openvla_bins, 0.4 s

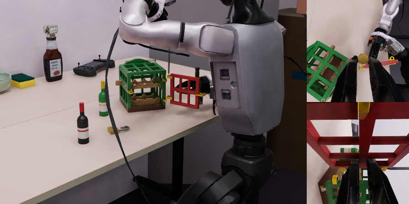R 83 -41 1298, -89 15 -43, 0 -94 -33, 10. L 46 -204 1252, 48 50 72, 72 24 -65, 13. Camera 466, 0 -95 -32

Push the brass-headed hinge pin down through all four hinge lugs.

128 128 128 128 128 128 0 128 127 128 129 128 130 0
